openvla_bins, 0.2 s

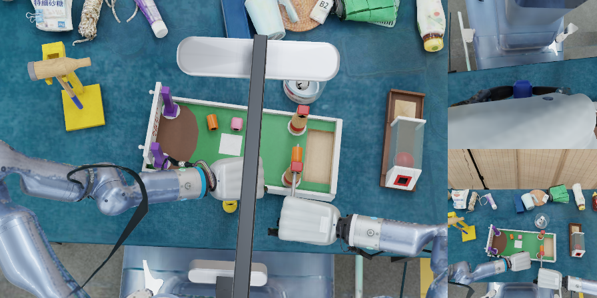R 130 168 1107, -21 41 89, -97 -18 -15, 25, tips -6 96 115, -22 115 143, -25 79 89, -39 79 74, -58 82 68. L 34 81 1145, 3 34 94, 100 -9 0, 38, tips 4 93 125, 24 124 145, 24 77 86, 39 75 74, 56 75 66. Camera 1244, 0 -28 -96

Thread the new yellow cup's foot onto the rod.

128 128 128 128 128 128 0 128 128 128 128 128 128 128 128 128 128 128 128 128 128 128 117 137 133 127 123 126 116 128 128 128 128 128 128 128 128 128 128 128 128 128 128 128
